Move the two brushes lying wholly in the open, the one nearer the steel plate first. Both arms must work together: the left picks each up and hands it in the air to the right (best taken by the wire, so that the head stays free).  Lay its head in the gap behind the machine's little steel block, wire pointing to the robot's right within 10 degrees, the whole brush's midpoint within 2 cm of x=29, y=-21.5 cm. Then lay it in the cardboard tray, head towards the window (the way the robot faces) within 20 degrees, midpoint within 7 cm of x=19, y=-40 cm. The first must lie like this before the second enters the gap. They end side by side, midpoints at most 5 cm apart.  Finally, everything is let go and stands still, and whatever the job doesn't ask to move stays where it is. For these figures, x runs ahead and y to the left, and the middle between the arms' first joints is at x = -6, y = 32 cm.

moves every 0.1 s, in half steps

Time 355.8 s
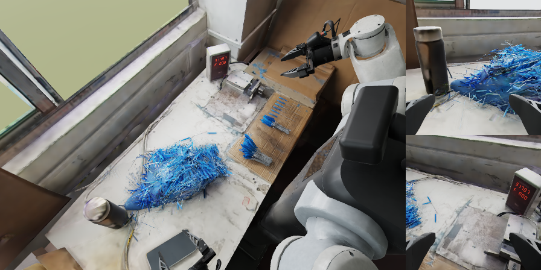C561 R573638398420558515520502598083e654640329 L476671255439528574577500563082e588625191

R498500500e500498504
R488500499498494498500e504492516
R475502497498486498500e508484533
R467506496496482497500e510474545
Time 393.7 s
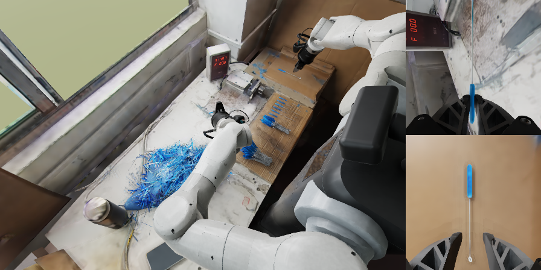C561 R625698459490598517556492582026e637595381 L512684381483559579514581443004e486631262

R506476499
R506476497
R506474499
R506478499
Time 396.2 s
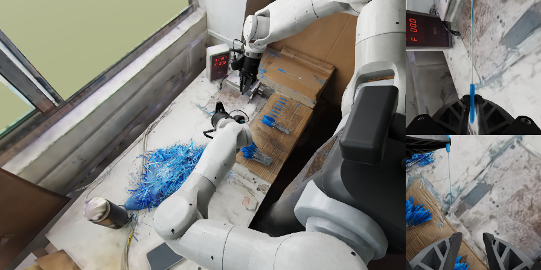C561 R543674397488593465484533593026e599563384 L512684381483559579514581443004e486631262

R491508463494492497500e484502500
R499504492
hold
hold
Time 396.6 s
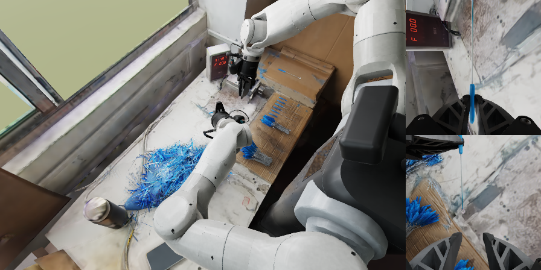C561 R542674394489592463483535592026e597563384 L512684381483559579514581443004e486631262

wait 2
L511498507506502501496
L524496513510502503496
L543494521517504504496
L552492528521504505496
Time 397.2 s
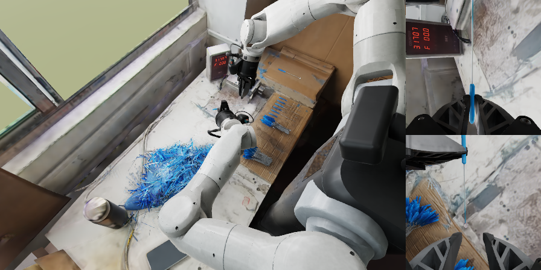C561 R542674394490592463483535592026e597563384 L517682385483549585510587452004e489634264

L532500514510502503496
L526490517508502503496
L529472527511502505496e522518513
L533468524506502501496e520514516
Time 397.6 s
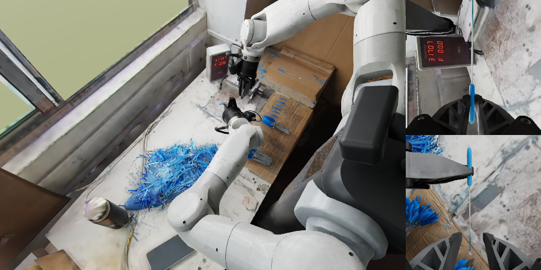C561 R542674394490592463483535592026e597563384 L523678389483543589507590458004e493638266

L516468518
L506470513
L505474509
L504488503
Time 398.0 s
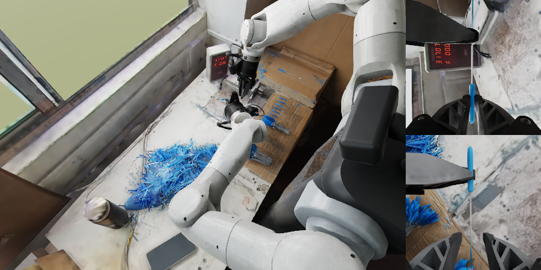C561 R542674394490592463483535592026e597563384 L524674391483543589508590458004e493637269

L504494503
L504498501
hold
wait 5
R500500500500500500474
